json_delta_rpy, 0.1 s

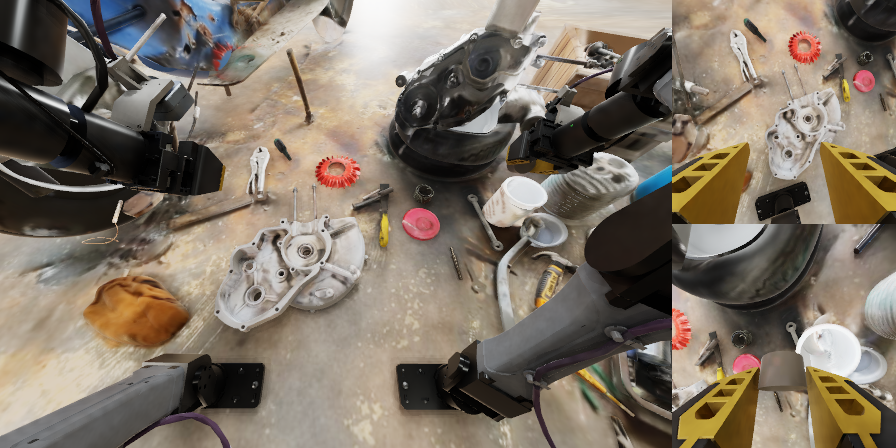R 406 -417 187, 36 6 -93, -28 -94 -17, 42. L 273 189 296, 44 -23 -87, -25 -96 13, 67. Camera 53 -19 531, 51 1 -86, 0 -100 -1

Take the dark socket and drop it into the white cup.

{"right": {"position": {"x": 1.6, "y": -8.5, "z": -12.0}, "rotation": {"roll": -0.8, "pitch": 0.7, "yaw": -1.6}, "grip": 0.00}, "left": {"position": {"x": -1.6, "y": 1.2, "z": -0.6}, "rotation": {"roll": 0.2, "pitch": 0.0, "yaw": -0.1}, "grip": 0.73}}
